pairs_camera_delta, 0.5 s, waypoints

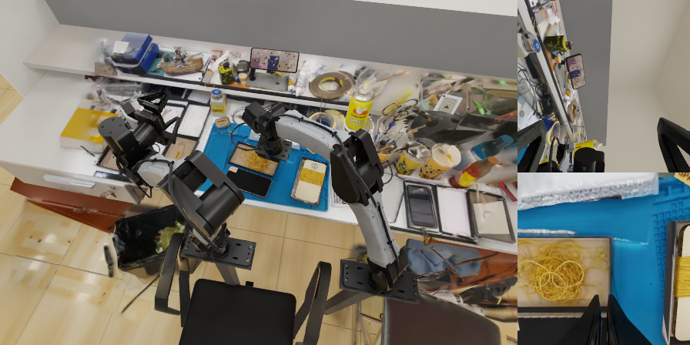R 53 -50 933, 10 31 95, 94 29 -19, 9. L -241 -175 764, 45 -76 47, -1 -53 -85, 97. Camera 838, 0 -53 -85

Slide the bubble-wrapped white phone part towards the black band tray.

R: position x=+53 y=-92 z=+23 rotation rx=+4.6 ry=-1.0 rz=-4.7 grip=-9 | L: position x=+0 y=+0 z=+0 rotation rx=+0.0 ry=+0.0 rz=+0.1 grip=+1
